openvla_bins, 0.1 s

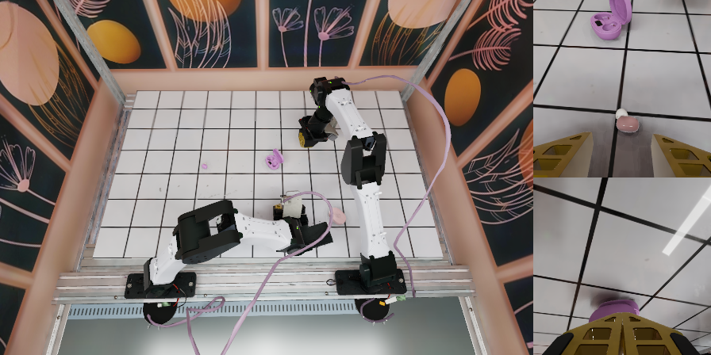R 128 -115 1063, -36 58 73, 36 81 -47, 0. L 66 93 982, -7 -51 86, 100 -5 5, 36. Camera 953, 0 -48 -88

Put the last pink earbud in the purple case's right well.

128 128 128 128 128 128 0 128 128 129 128 129 128 96
